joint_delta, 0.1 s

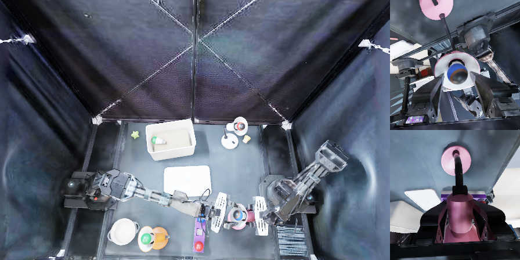R joints 45 -31 45 -19 62 -127, -127 -249 168, 2 38 -92, -100 2 -1, 34. L joints -14 31 -27 17 35 177, -130 -198 235, -3 -79 -61, 94 -23 25, 52. Camera -219 6 1230, 44 -1 -90, 2 -100 3

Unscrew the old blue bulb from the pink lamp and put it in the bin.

R500500500500500500466 L502510487498502506501
